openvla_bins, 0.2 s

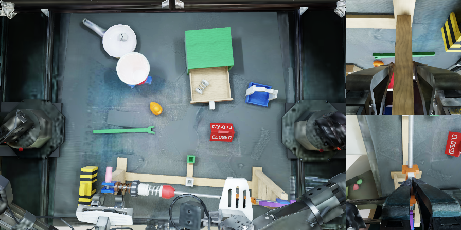R 137 212 590, 4 8 100, 7 -100 7, 0. L -178 211 736, 5 -61 79, -100 -5 3, 24. Camera 846, -2 -7 -100

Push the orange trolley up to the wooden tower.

139 128 126 129 132 128 0 128 128 128 128 128 128 0
